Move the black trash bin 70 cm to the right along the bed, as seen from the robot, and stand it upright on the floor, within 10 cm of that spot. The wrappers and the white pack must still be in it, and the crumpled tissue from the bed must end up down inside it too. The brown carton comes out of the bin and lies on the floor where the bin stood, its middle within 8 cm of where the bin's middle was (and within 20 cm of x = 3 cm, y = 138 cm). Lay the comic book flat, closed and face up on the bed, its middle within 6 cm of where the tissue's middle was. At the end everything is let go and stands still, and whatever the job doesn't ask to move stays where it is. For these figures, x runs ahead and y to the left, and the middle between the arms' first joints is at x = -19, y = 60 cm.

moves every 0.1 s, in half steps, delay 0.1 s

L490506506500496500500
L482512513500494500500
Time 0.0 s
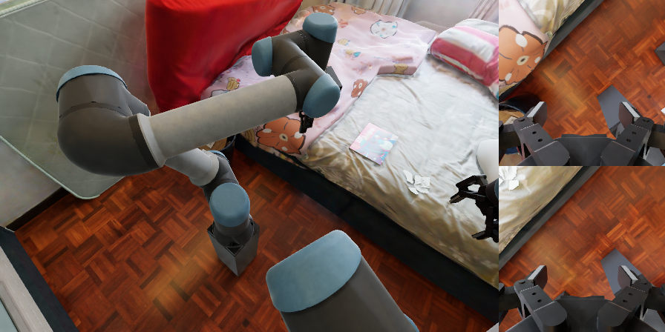C555 R634642308499600500512500401085 L538638387501600500515500401085

L456532531500484500500
L435546544500478500500
L404566562498468501500
L392574569498464501500
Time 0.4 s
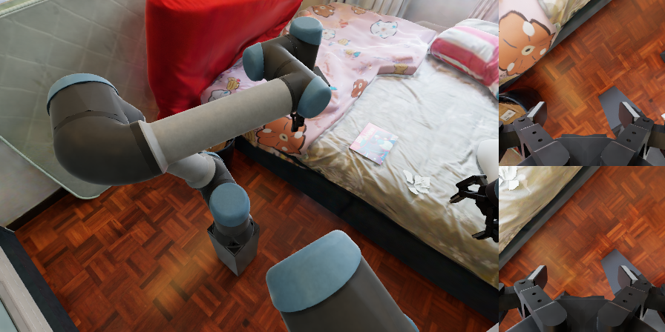C555 R634642308499600500512500401085 L532642392502600500522500403085

L380582577498460501500
L380582577499460503500
L380584577499460503500
L382584576498460501500
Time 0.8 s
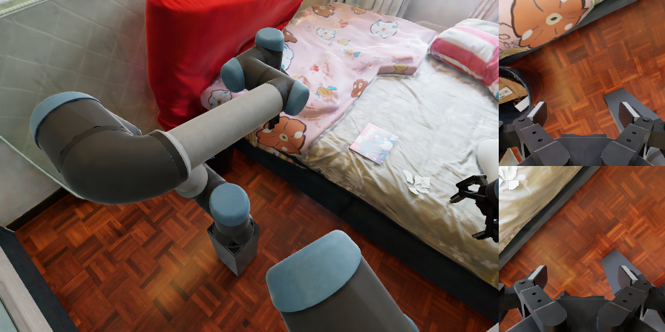C555 R634642308499600500512500401085 L510656407501600501547500412085

L382584576498460501500
L380584577498460501500
L380584577498460501500
L379586575498460501500
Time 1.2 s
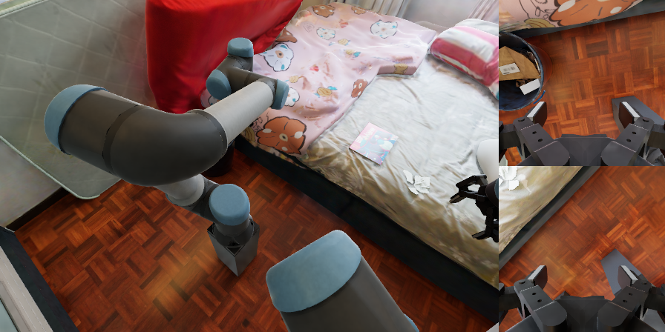C555 R634642308499600500512500401085 L489670422501600501567500426085

L381584574498460501500
L383584573498460501500
L384580575498460501500
L384580575498460501500
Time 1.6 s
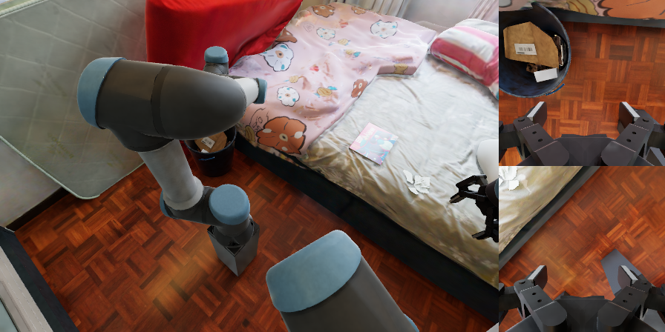C555 R634642308499600500512500401085 L468685436500600501584500445085

L396570567498464501500
L410562559500470500500
L439542539500480500500
L459530525500486500500
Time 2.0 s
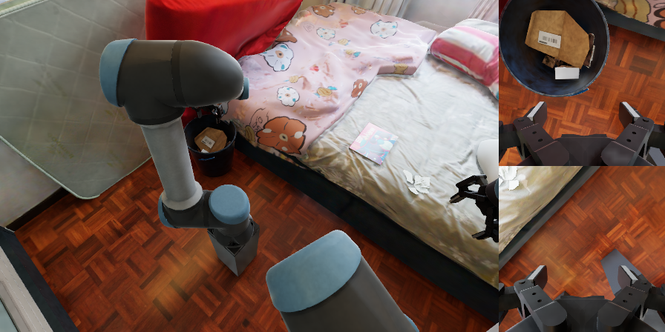C555 R634642308499600500512500401085 L451697448500600500593500464085

L482514509497492499500
L490508503
hold
L500504496
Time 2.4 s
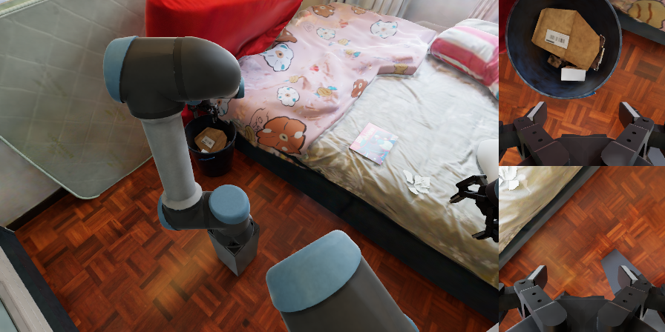C555 R634642308499600500512500401085 L447699450500600500595500468085

L500504496
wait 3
L506510499501502502500
L512520500502506503500
L531544500504512507495
L542564500505516509495
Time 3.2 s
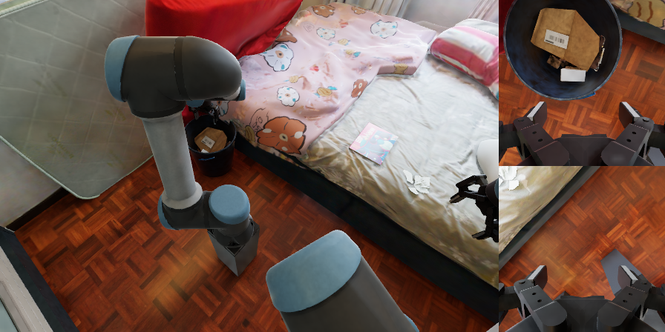C555 R634642308499600500512500401085 L448701450499600500595501467085

L561590501506522513490
L569604503507526515494
L578614502508530516490
L577614500507530515495
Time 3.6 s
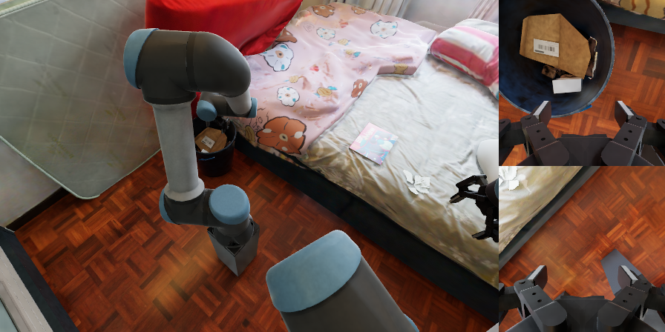C555 R634642308499600500512500401085 L459717451492599505589510455075

L567600499506526513492
L558588500506522513500
L539560500505514509495
L528540500503510505500
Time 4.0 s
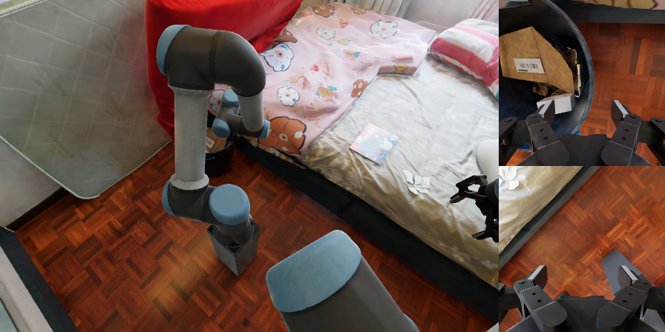C555 R634642308499600500512500401085 L470735451485598511580519442067

L512516500
L506508499
hold
hold
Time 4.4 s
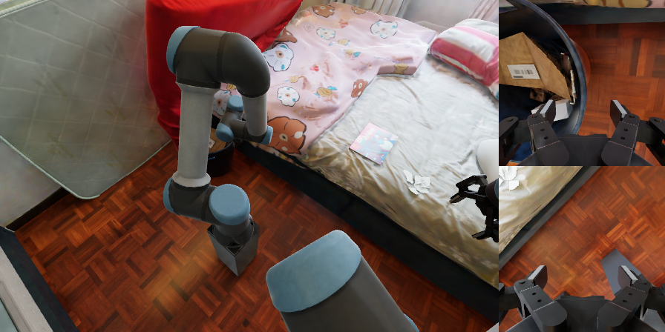C555 R634642308499600500512500401085 L473738451484598512578520440065

hold
L499512503
L498522504
L494544506501502502495
L492556510501500502495
L490564511500500500479
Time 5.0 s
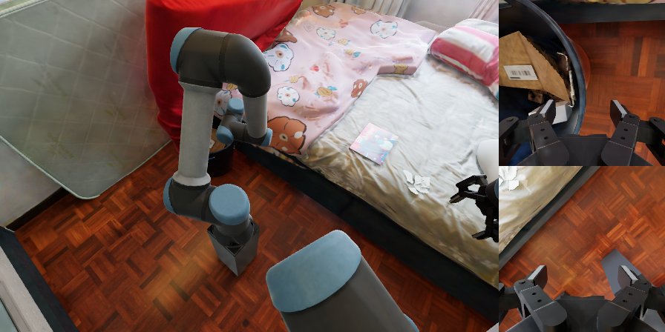C555 R634642308499600500512500401085 L472742451484598512577520440065

L489560513500500500484
L492548510500500500476
L493540509500500500490
L496520505500500500460
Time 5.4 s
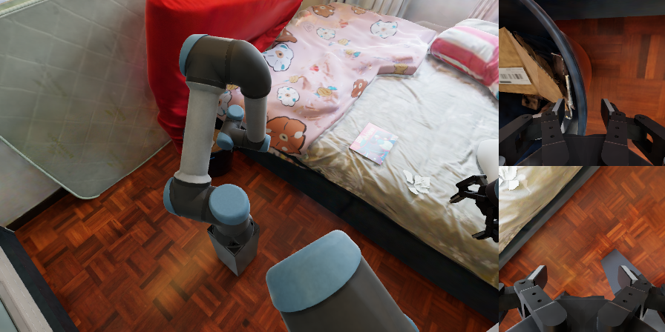C555 R634642308499600500512500401085 L471753453483598512577521440044

L499508505502500499463
L500498504502500499464
L500498504502500499480
L499498503500500500491
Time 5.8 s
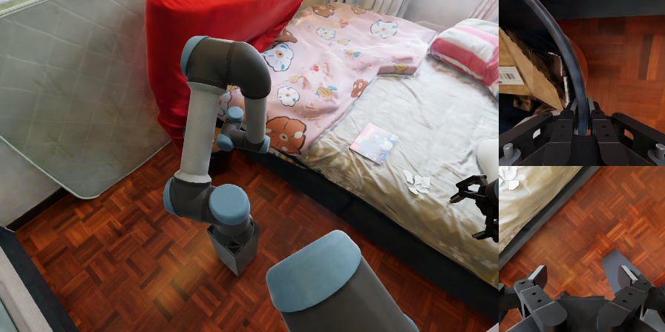C555 R634642308499600500512500401085 L470755453484598513577521440009

L499498503500500500491
L499498503500500500491
hold
hold
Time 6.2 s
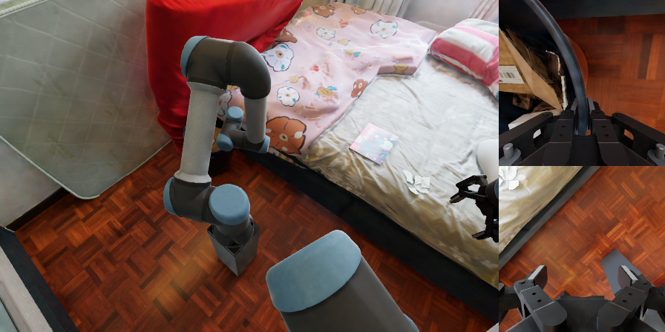C555 R634642308499600500512500401085 L470755453484598512577520440009

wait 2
L497490499
L494480494
L489468486
L485464479
L481464472
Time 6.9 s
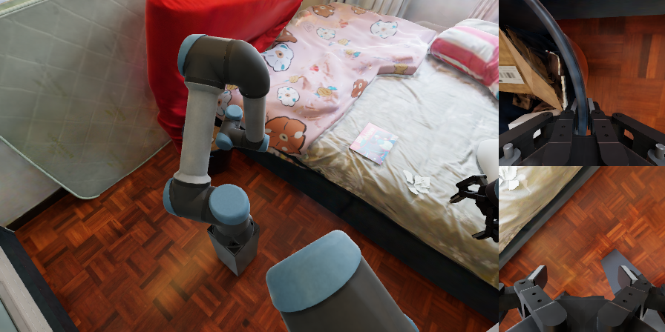C555 R634642308499600500512500401085 L469752453484598513577521440009

L480468467
L481476469
L485480472
L492490484
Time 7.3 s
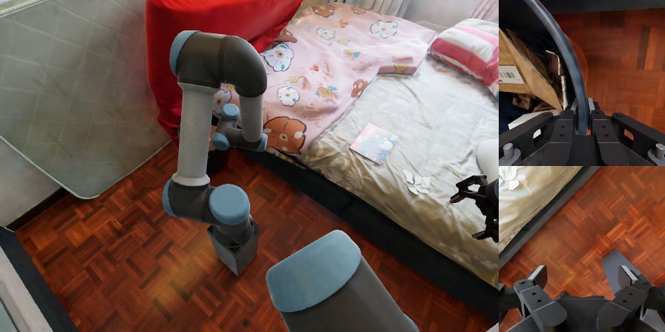C555 R634642308499600500512500401085 L466746448484598513577521440009

L497494490
hold
hold
hold
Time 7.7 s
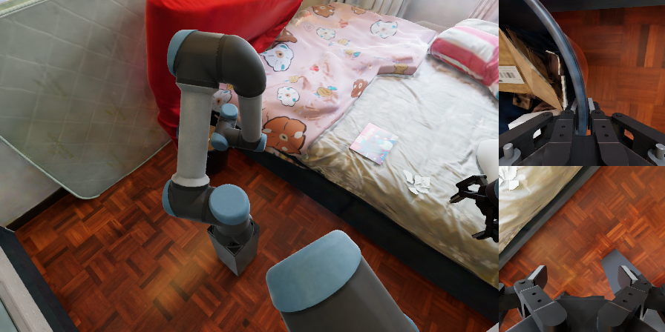C555 R634642308499600500512500401085 L465745446484598513577521440009

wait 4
L510502489500496500491
L519502481500494500491
L548502459499486498491
L566500444498482497491
L590500425500476496491
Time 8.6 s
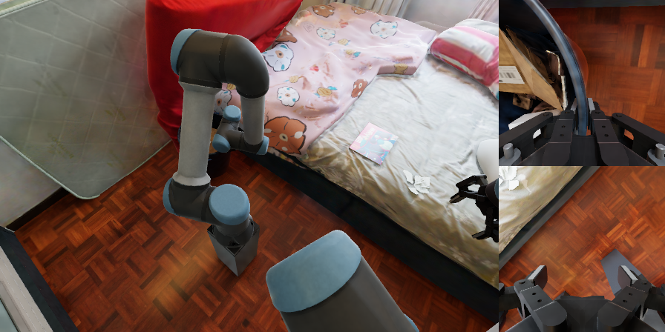C555 R634642308499600500512500401085 L470745441484598511580520444009

L594500420501476497491
L599500417502478499491
L598500415500480500491
L599500417500480500491
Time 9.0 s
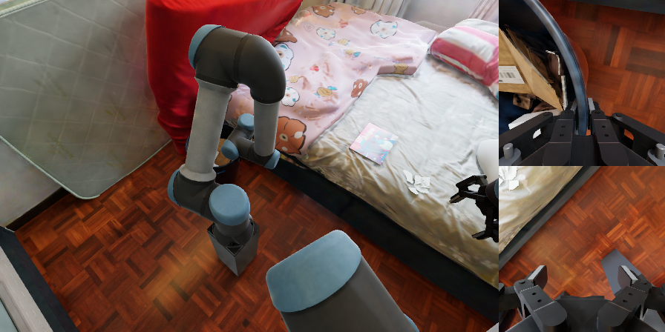C555 R634642308499600500512500401085 L487746427484598508588518456009

L600500419500478500491
L601500420500480500491
L603500419500484500491
L601500420500488500491
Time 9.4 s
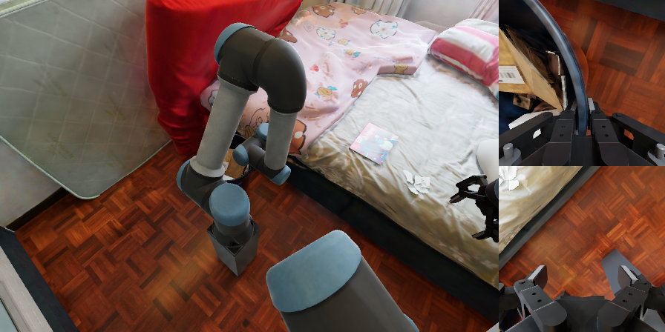C555 R634642308499600500512500401085 L505746412483598506593518467009

L601500420500490500491
L600500419500492500491
L599500417
L598500415
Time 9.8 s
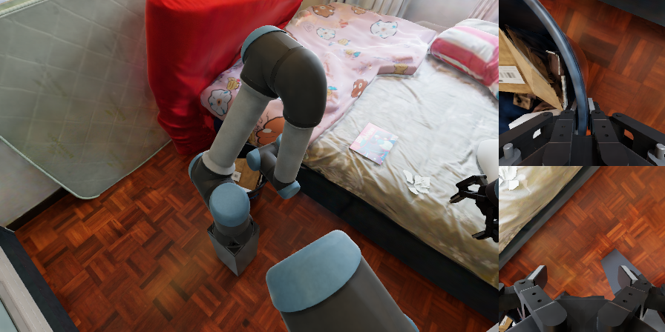C555 R634642308499600500512500401085 L523745398483598506595518473009

L598500415
L598500415
L600502419
L604502421
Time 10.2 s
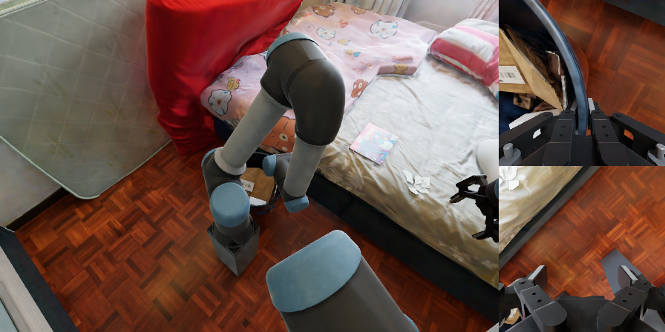C555 R634642308499600500512500401085 L541745383483598505595518473009

L608502423
L610500427500504500491
L610500431
L611502433500506500491
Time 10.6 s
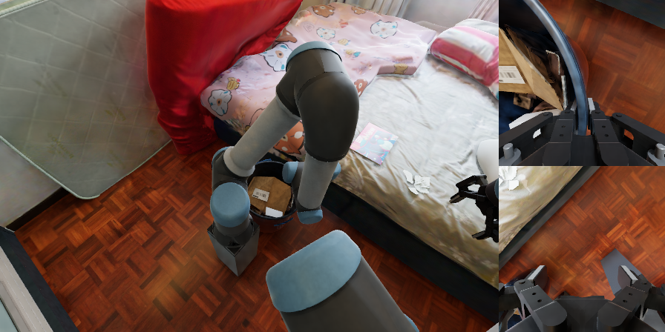C555 R634642308499600500512500401085 L560745370483598506594518472009

L612504435
L613504436499506503491
L614504438
L613504436499506503491
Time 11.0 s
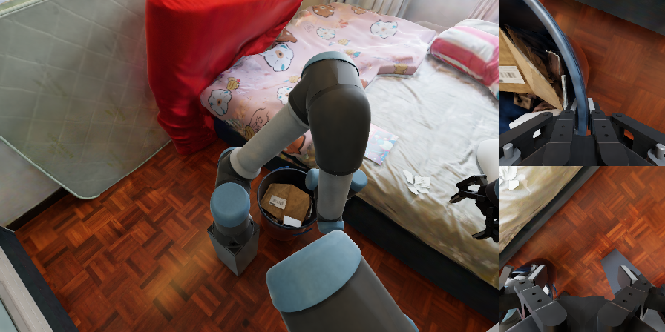C555 R634642308499600500512500401085 L580745358483598506593518469009

L612504437
L600506445500504500491
L586510453500504500491
L554522470
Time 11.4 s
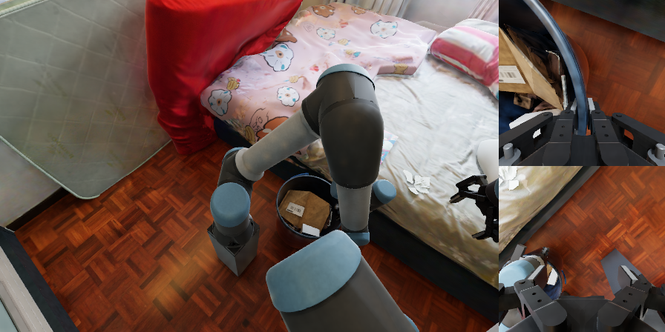C555 R634642308499600500512500401085 L600745348483598506593518467009

L533530480
L509538492
L506540494
L501538497
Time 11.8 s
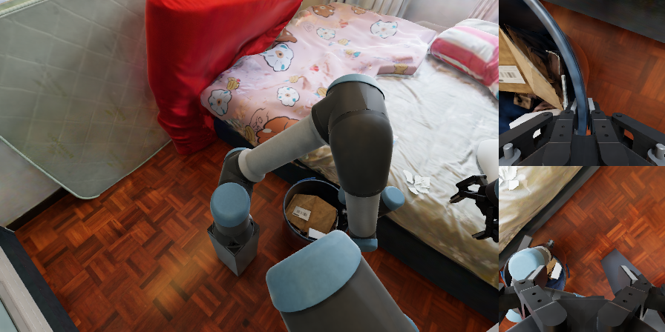C555 R634642308499600500512500401085 L606750345483598507592518466009

L501536497
L501522497
L501514497
L501504497
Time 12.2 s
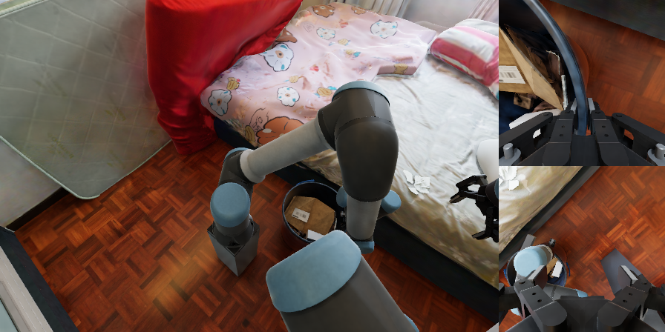C555 R634642308499600500512500401085 L606754345483598507592518466009

L501504497
L501504497
L501504497
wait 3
L500500500500500500514
